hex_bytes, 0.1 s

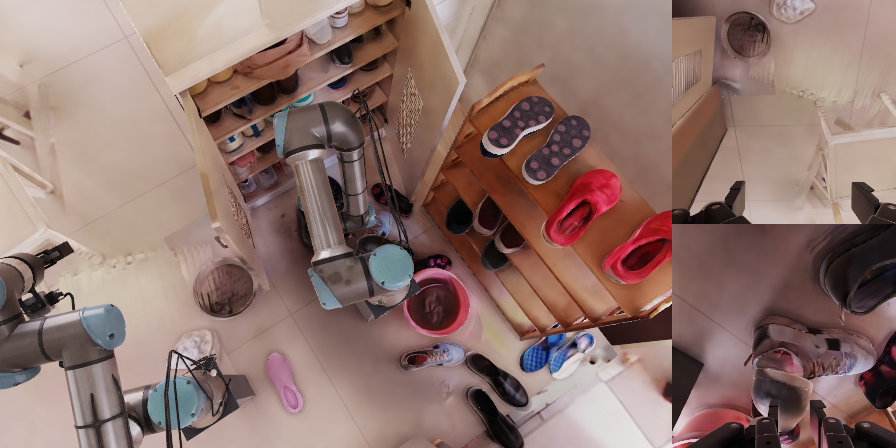R 65 1757 525, 53 84 -10, 23 -3 97, 29. L -620 993 233, -24 88 40, -86 0 -51, 87. Camera 1979, 0 95 30, 100 0 0

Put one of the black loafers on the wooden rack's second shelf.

7ED7EB8407E282182F31280080080080080080001C
